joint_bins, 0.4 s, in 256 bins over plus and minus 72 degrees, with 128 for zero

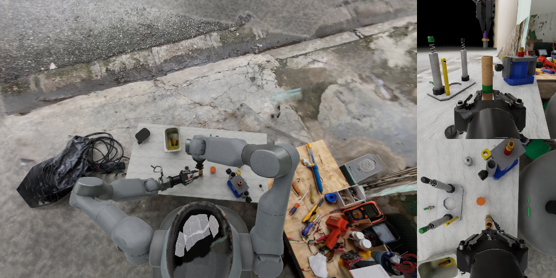R joints -108 -91 75 100 -78 42 24, 381 49 424, 1 1 -100, -100 0 -1, 8. L joints 2 -31 91 -96 -52 -40 3, 374 54 285, 41 -89 -21, -91 -42 1, 25. Camera 61 -6 1553, 39 2 -92, 8 -100 1

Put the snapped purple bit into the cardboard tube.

125 128 128 128 128 128 125 0 128 128 128 128 128 128 128 0
